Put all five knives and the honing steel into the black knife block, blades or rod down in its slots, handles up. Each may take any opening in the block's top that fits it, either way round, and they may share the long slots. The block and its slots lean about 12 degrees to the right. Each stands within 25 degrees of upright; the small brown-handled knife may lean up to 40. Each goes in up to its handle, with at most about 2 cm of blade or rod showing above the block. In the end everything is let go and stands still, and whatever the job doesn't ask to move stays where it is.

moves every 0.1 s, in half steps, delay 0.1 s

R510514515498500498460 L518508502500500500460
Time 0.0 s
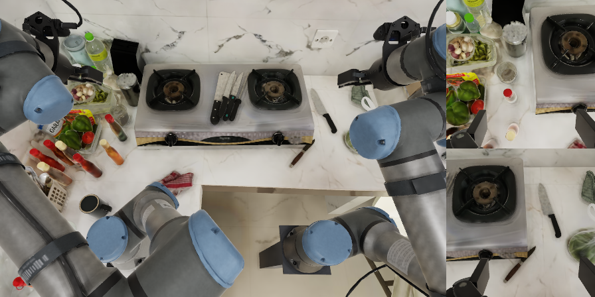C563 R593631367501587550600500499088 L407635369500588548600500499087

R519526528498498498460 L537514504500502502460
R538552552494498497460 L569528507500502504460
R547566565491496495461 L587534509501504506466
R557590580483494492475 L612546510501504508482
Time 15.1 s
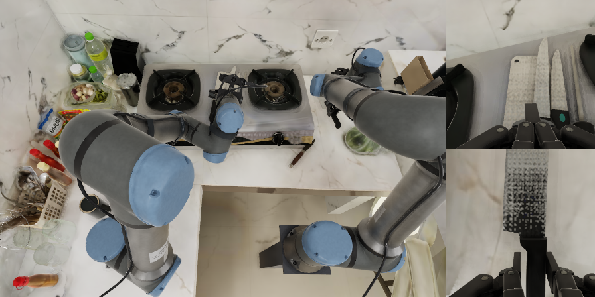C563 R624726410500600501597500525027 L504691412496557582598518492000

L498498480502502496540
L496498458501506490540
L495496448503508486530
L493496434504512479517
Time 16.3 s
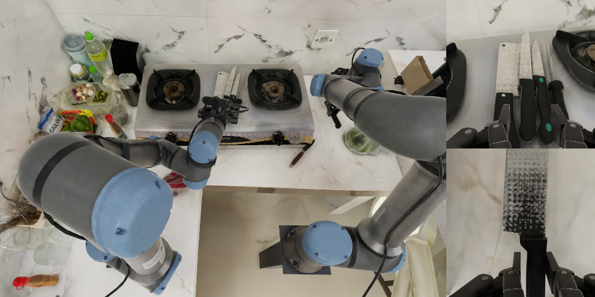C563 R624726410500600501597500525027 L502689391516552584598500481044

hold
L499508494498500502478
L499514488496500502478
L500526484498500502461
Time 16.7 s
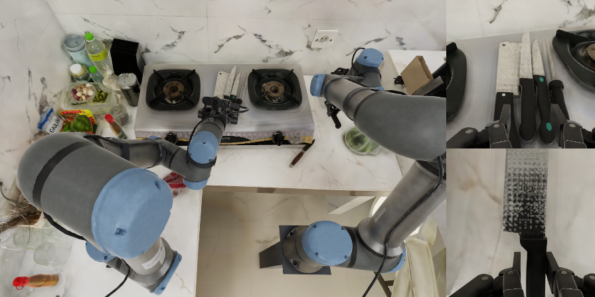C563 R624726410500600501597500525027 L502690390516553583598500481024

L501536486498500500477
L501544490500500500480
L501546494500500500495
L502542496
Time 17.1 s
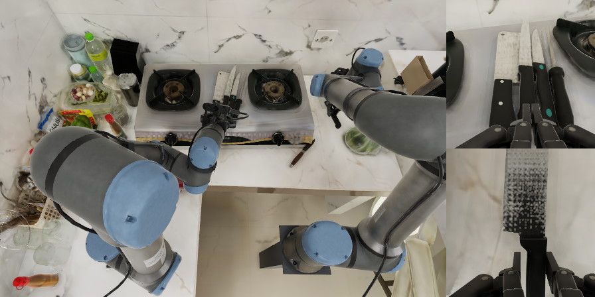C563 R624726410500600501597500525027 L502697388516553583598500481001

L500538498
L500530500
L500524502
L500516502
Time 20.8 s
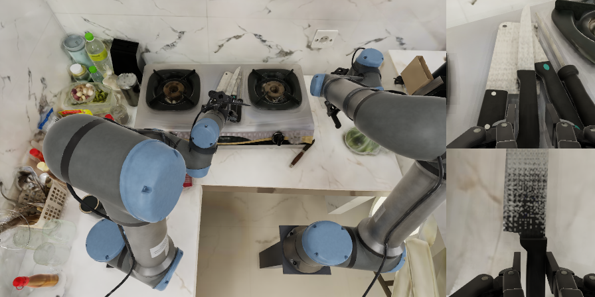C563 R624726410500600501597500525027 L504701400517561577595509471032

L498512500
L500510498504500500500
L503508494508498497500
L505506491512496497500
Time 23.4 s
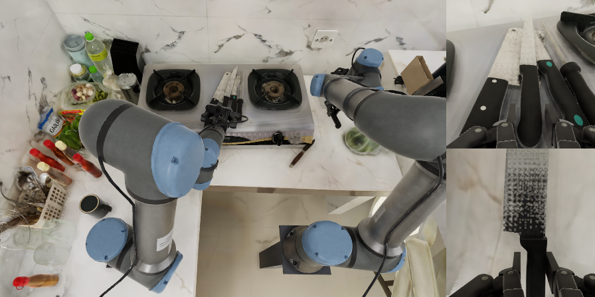C563 R624726410500600501597500525027 L503704397516549586598505479026

L500500500500500500474
L500494500500500500474
L500486500500500500474
L500472500
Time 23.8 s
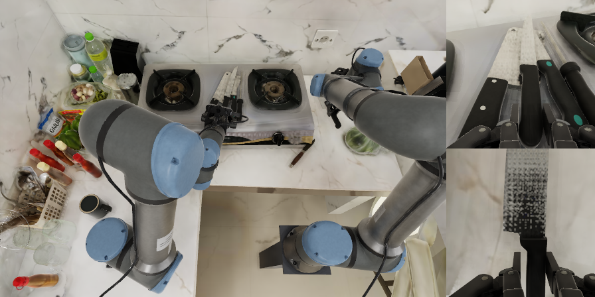C563 R624726410500600501597500525027 L503703397516549585598505479026

L500460502
L500454502
L500456502
L500468500
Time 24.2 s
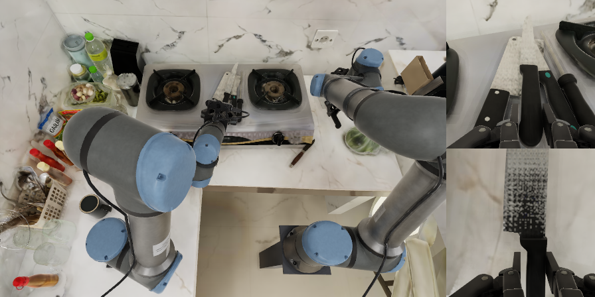C563 R624726410500600501597500525027 L503697397516549585598505479026

L500478500
L500490500
L500494502
hold
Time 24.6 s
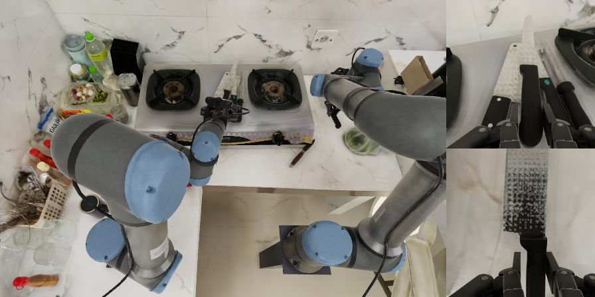C563 R624726410500600501597500525027 L503694397516549586598505479026

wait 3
L496478500
L492458501
L480422504499494490490
L471404507494488483490
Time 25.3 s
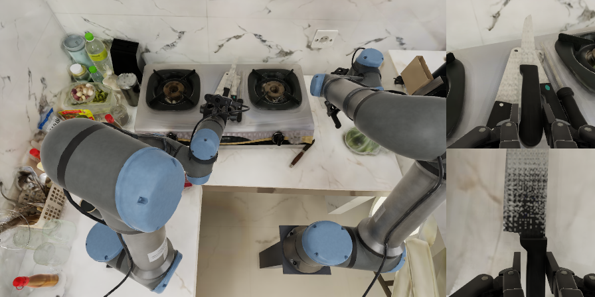C563 R624726410500600501597500525027 L501686397516550585598502481025

L451382513488472467490
L439376516485462457490
L424378522484450445490
L418386527484446439490
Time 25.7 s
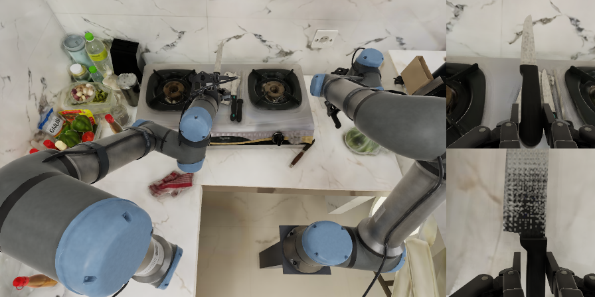C563 R624726410500600501597500525027 L492667400510553584598479501025

L413398531483442437490
L411404534483440435490
L407416536485440437490
L407422538487438437490
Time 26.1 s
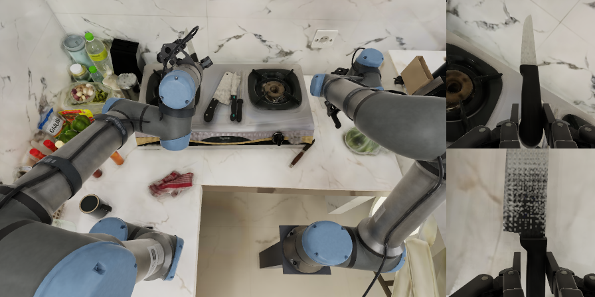C563 R624726410500600501597500525027 L474648407501560580570442543025

L408432540489438439490
L408436542491436439490
L408442546492434441490
L409446548492434441490
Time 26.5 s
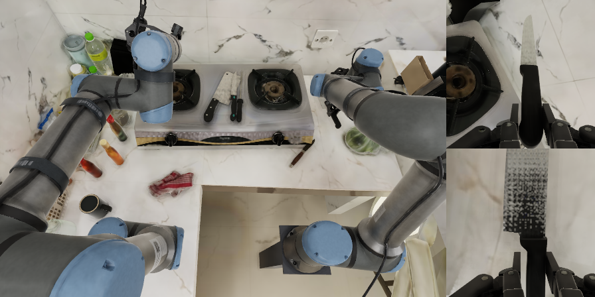C563 R624726410500600501597500525027 L458636414494566575521428566025

L407452552494432440490
L405456552496432442490
L407460556496430444490
L408462560496430444490
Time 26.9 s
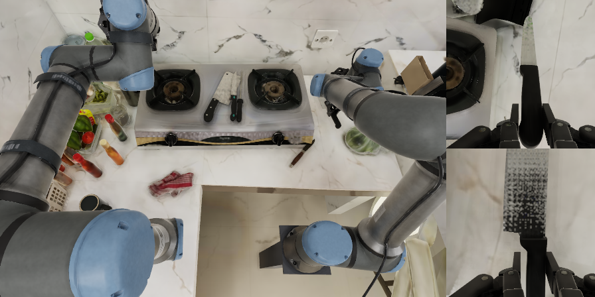C563 R624726410500600501597500525027 L443629422489571570473430566025

L406468566498430446490
L407472570500430446490
L408478578500428448490
L406480584502426447490
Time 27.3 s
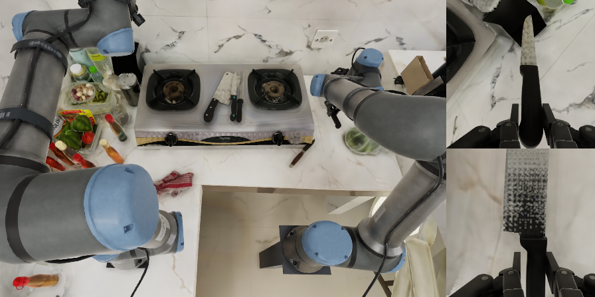C563 R624726410500600501597500525027 L424623437484577562422452539025

L408488596503428451490
L408494604503430453490
L420504617502442462490
L426512622501452470490
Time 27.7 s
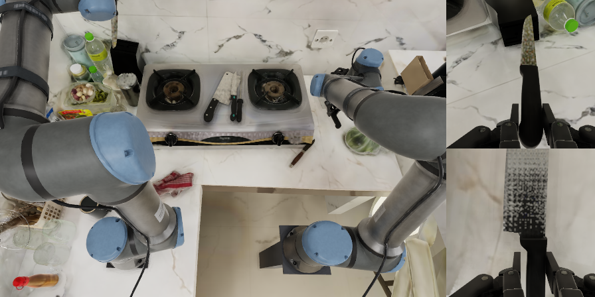C563 R624726410500600501597500525027 L409622456481580556403476502025

L448520612500476484490
L460522597499490494490
L479520567
L487514548
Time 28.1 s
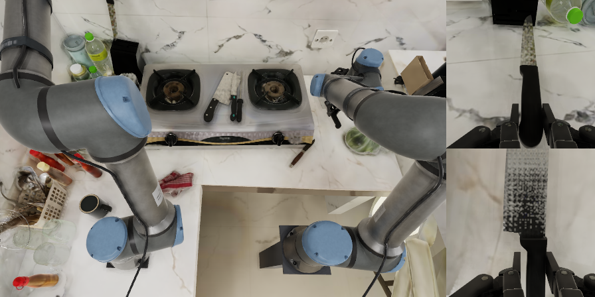C563 R624726410500600501597500525027 L402625472480581555402480494025

L494510523
L497506510
hold
hold
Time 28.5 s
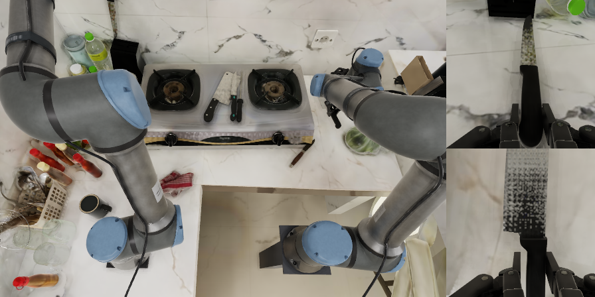C563 R624726410500600501597500525027 L402626474480581555402480494025

hold
L500506500
L500512502500502500490
L498518500
L498518500
L494516499
L496514498
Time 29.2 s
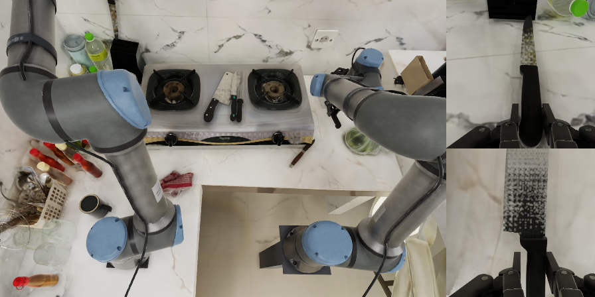C563 R624726410500600501597500525027 L402630475481581555402480495025

L496508498
hold
hold
hold
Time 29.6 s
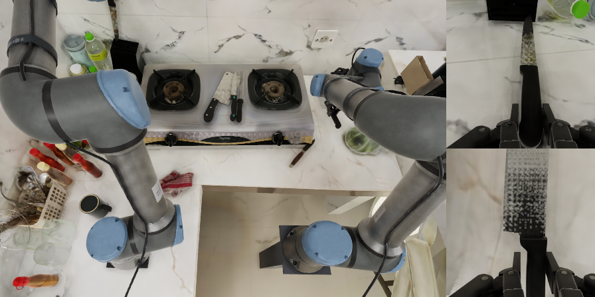C563 R624726410500600501597500525027 L401631474481581555402480495025

hold
L496512500
L494526501
L488552499
L486568499
L482582498
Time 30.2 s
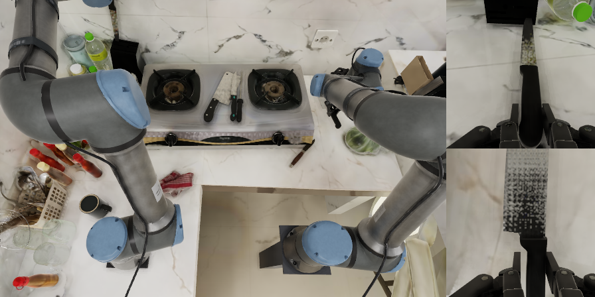C563 R624726410500600501597500525027 L400638474481581555402480495025

L482586500
L480592500
L482594500
L482592500
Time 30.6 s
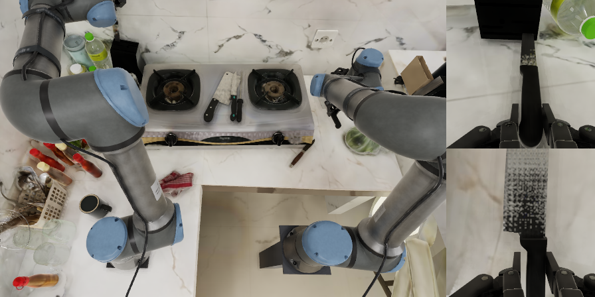C563 R624726410500600501597500525027 L396655474481581555402480495025

L482592500
L484576502
L486564499
L492538501
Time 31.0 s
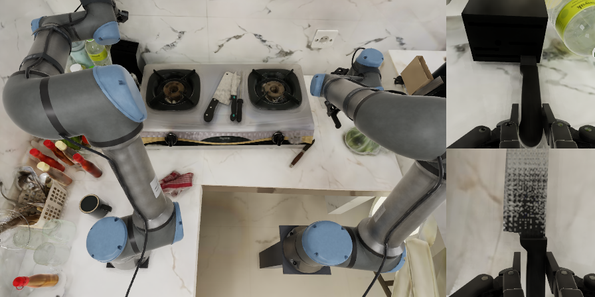C563 R624726410500600501597500525027 L393667474481581555402480495025

L496526500
L500510500
L500508500
L500506500
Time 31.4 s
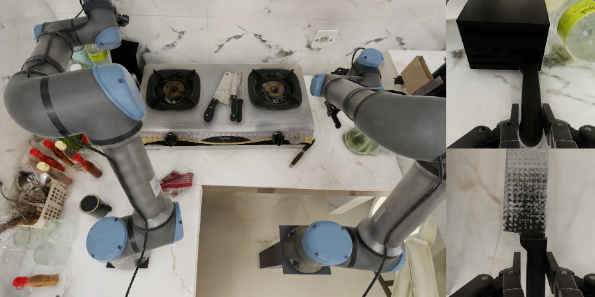C563 R624726410500600501597500525027 L393669474481581555402480495025

L500504500
L500504500
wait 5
L500502500500500500514
L500502500500500500507
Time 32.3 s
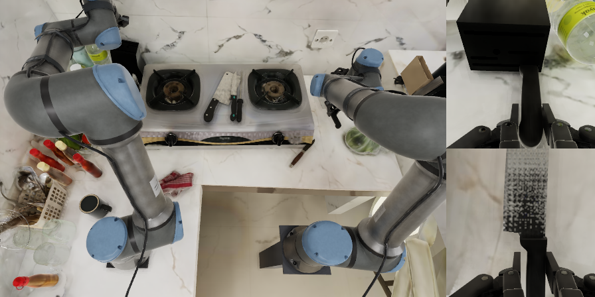C563 R624726410500600501597500525027 L393669474481581555402480495028

L500500500500500500507
hold
R500480500 L504488496
R498460500 L505474491
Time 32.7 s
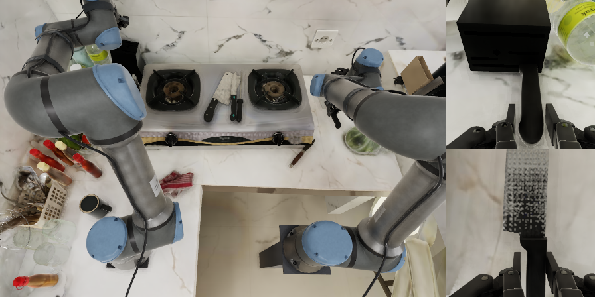C563 R623725410500600500597500525027 L393670474481582555402480495032

R496422500 L512456477
R492400503 L517444466
R484374504 L535430436501514508500
R476366503 L549422414500526516500
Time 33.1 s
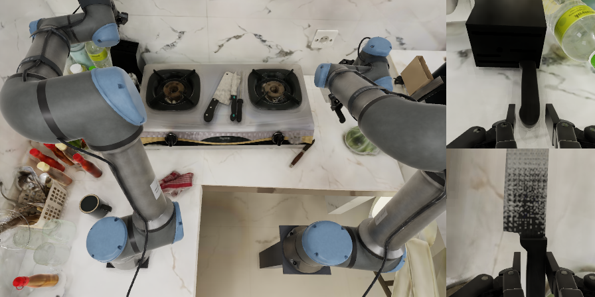C563 R622706410500600500597500525027 L397659466481581555402478499032

R464362502 L567422396501550532500
R458364500 L573432396502562540500
R446368502500506500490 L582444397503574548507
R440370500500510500490 L584448399503574550507
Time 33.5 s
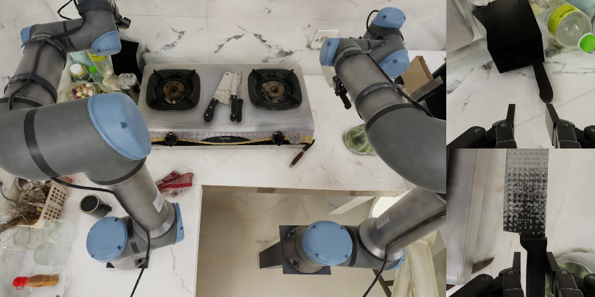C563 R616685410500600500597500524027 L408649450484577562414458530033

R426378502500516500490 L586454402506574554507
R420382502500516500490 L587458406508572553500
R408390502500520500490 L589460408508570553500
R401396500500522500490 L593462410510570555500
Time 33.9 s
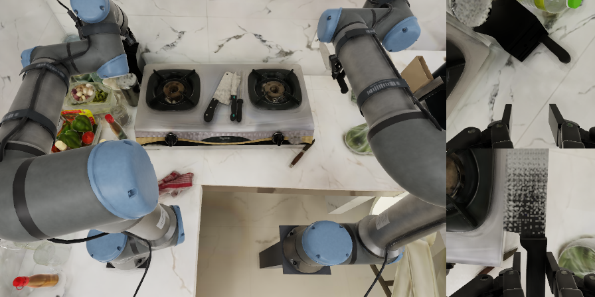C563 R602664410500600500599500514027 L423641433490570571454434559039

R391408499500524500490 L595462411510568557500
R386414502500526500490 L597464413512568559500
R377424501500526500490 L600464415514566559500
R375430501500528500490 L602466417516566559500
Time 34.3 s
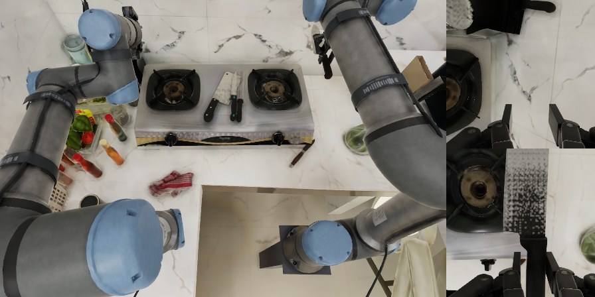C563 R579646410500600500600500495027 L443634415499561579514422561039

R371442500500526500490 L604466419518564560500
R367448502500528500490 L606466420519564562500
R363458500500526500490 L610468422521562562500
R362462503500526500490 L615468426523560562500
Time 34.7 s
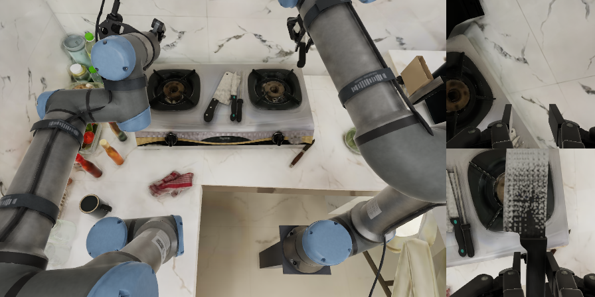C563 R558638410500600500598500480027 L459629403508554584558429540039

R361472501500522500490 L619470429527558562500
R360478503500522500490 L621470431529556563500
R377488501500516500490 L626472438531554563500
R394492501500510500490 L631474442533554565500
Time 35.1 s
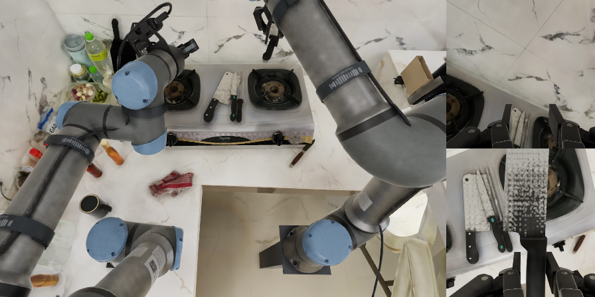C563 R534633411500600500594500467027 L481624390519545587590456503039

R428498500 L636482459535552563500
R448500501 L640488469535550563500
R476502501 L627502499527534545500
R488500501 L610510516519522528500
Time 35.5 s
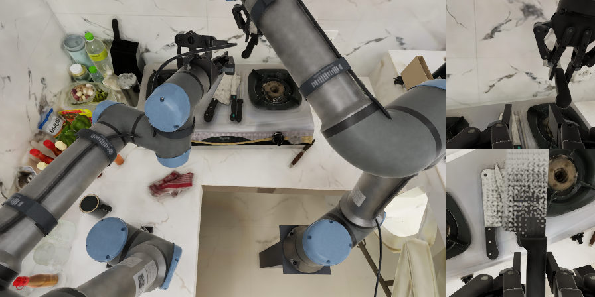C563 R523633411500600500594500466027 L505622385531536588595495468039

L572516531507508509500
L545514525502504504500
L516504514
L507502505
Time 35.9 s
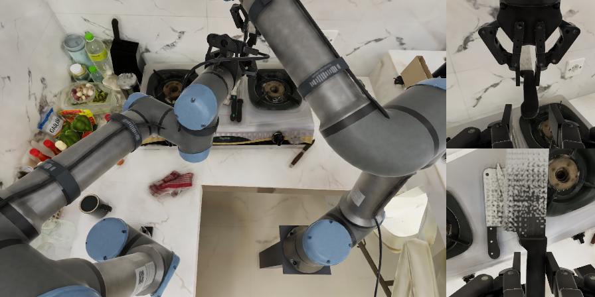C563 R523633411500600500594500466027 L515625390533535588594500465039

L500496500
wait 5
L503504506
L503510512
L506522521
L507528527
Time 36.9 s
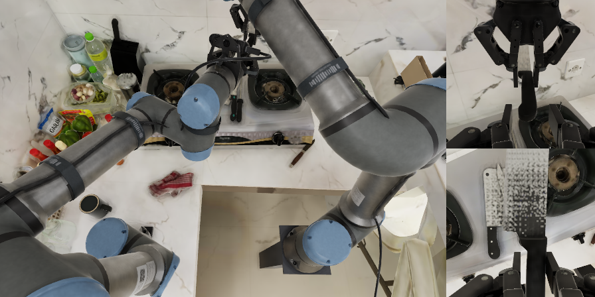C563 R523633411500600500594500466027 L516626391533534588594500465039

L512530533
L512528535
L512520533
L509516529
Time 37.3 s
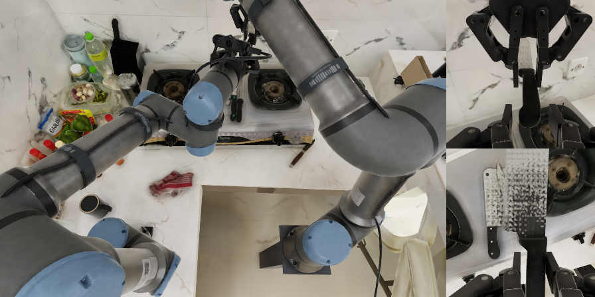C563 R523633411500600500594500466027 L518631397533534588594500465039

L508510519
L505506512
L502504504500500502460
L500502502500500502460
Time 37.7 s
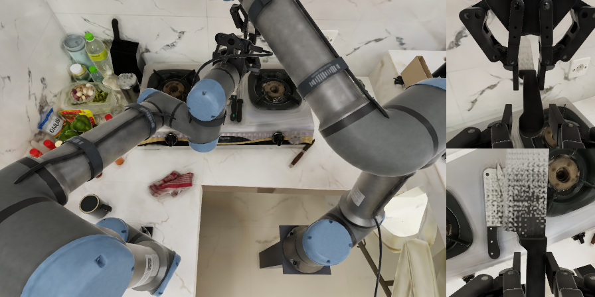C563 R523633411500600500594500466027 L519632400533534588594500465038

L500504500500500502461
L500502500498500500475
L500502500498500500475
L500502500498500500475
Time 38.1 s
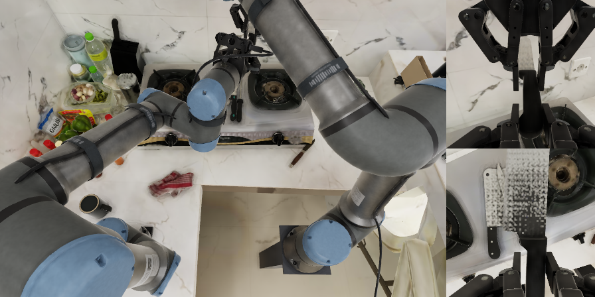C563 R523633411500600500594500466027 L519632400533535588594500465025

hold
hold
R500500500500500500514
R500500500500500500512
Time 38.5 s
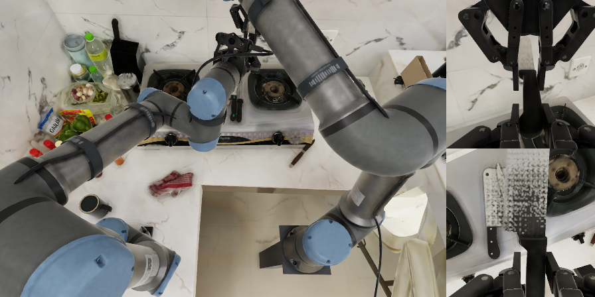C563 R523633411500600500594500466027 L519632400533535588594500465025

R500500500500500500512
R500500500500500500508
R500480500
R500460500
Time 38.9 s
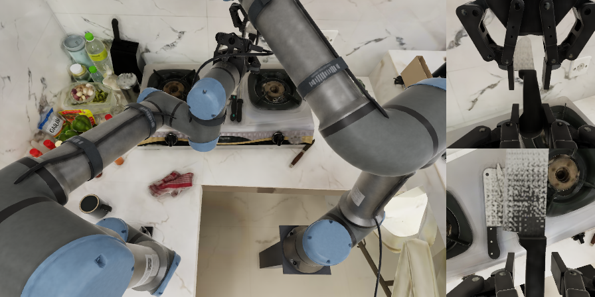C563 R523631411500600500594500466039 L518632400532535588594500465025

R510448497
R521452492
R553474468502504498500 L479498496
R577492448506508497500 L459496492500498498490
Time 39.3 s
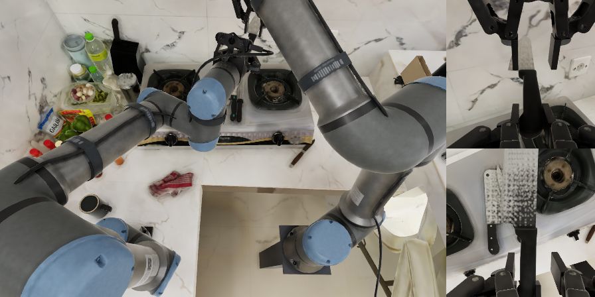C563 R526624409500600500594500466039 L518632400533535588594500465025

R595534426512514497500 L421490494486484481490
R594560422514518497500 L401488498474470463490
R592586420515520494485 L384482510462454446490
R589590424515520494485 L383484516461448440490
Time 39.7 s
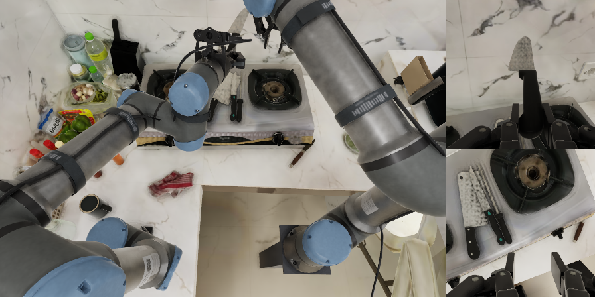C563 R545635394504600509589501455032 L499631400524543587596474486025

R581602427515520494485 L388480524461442438490
R575606430514518497500 L392480527465442437490
R571612434514518497500 L399480533467440439490
R570612436514516497500 L401482537469436439490
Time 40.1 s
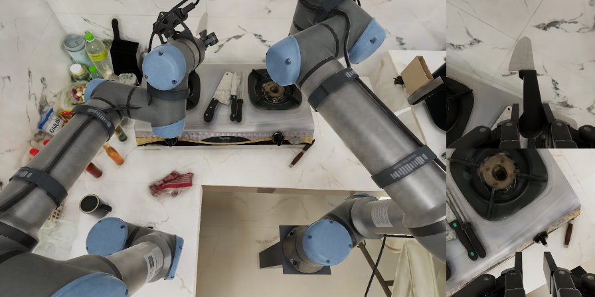C563 R558654381507598517584503445023 L480628405512556582575441529025

R568618439514518497500 L406484540472434441490
R564620441514516497500 L406484542474432442490
R561624447512516499500 L409486548476430444490
R559626450512514499500 L411486550476428444490
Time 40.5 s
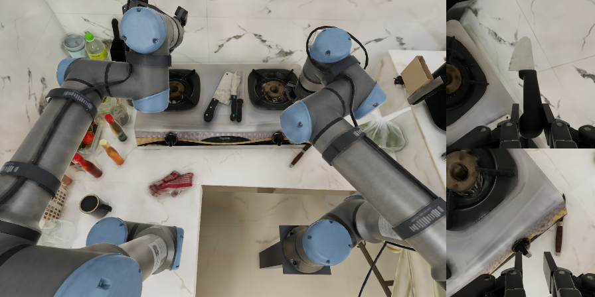C563 R569673372511597523579506438023 L465626412502566575537430561025

R555630454510514499500 L413488553480426446490
R554632456510512497500 L413490555480426448490
R547636465508510497500 L416490559485422451490
R543640469508508499500 L416492563485422451490
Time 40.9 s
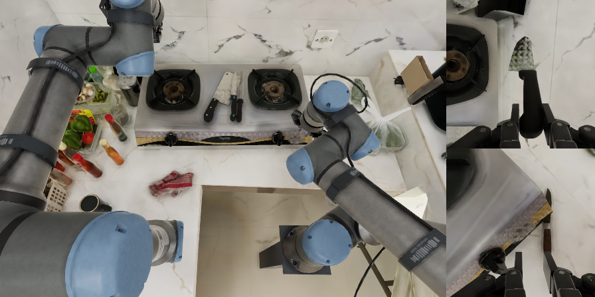C563 R579700363514595529573509433023 L448624423491577563474437573025

R534626478504504500500 L417494569487420453490
R529608485 L417496573487420455490
R517574494 L418498581488418459490
R512554495 L417500587490416461490
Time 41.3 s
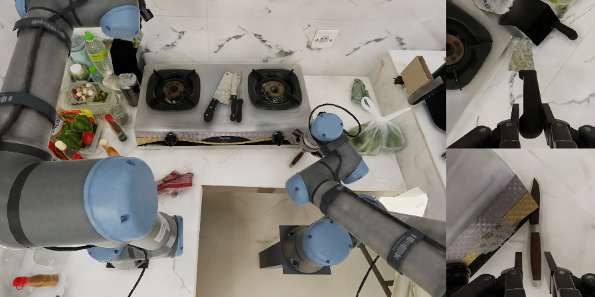C563 R583718361514594530573510432023 L433623436484585550426456551025

R506524497 L418504601492416463490
R504512498 L419510611492416465490
L427516624493428473490
L433522630494440479490
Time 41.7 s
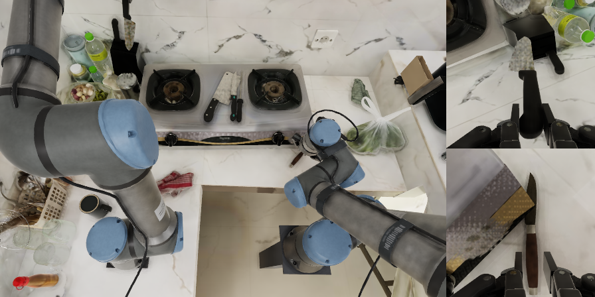C563 R584720361514594530573510432023 L419625457481591537404476510025

L452524618497468488490
L465526604499486494490
L482520572
L489512551
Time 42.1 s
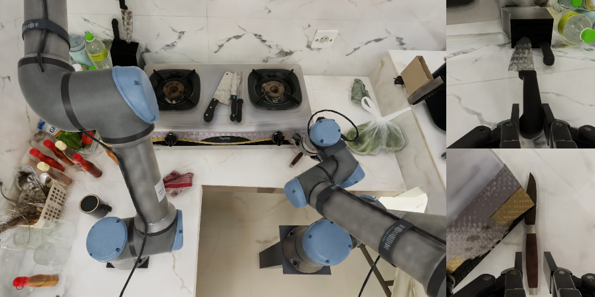C563 R584720361514594529573510432023 L413629473481592534402479500025

L496508523
L499504510
hold
hold
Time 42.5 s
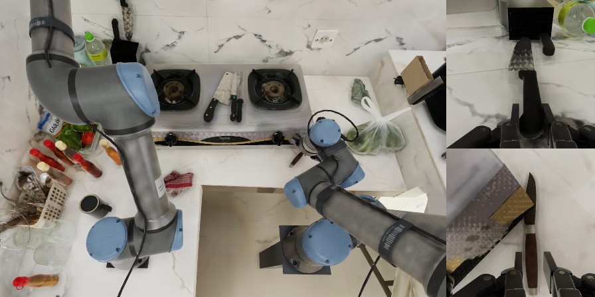C563 R584720361514594529573510432023 L413630476481592534402479500025

hold
R500510502 L498504498
R500518502 L496510496502504500490
R502536504496500500500 L495514494
R502544504 L496512496
R505552506494500499500 L496512498
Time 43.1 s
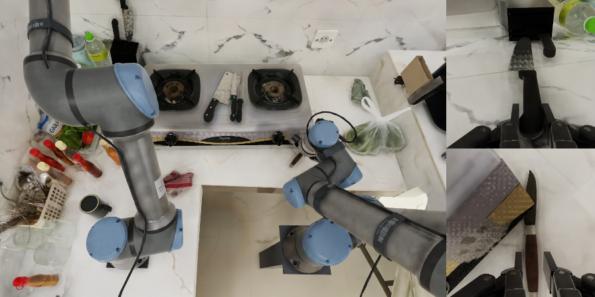C563 R584726362514595528572509432023 L412632475482592535402480502025

R503550508 L496514500
R505544510 L496506498
R503538508
R503522506 L498496498
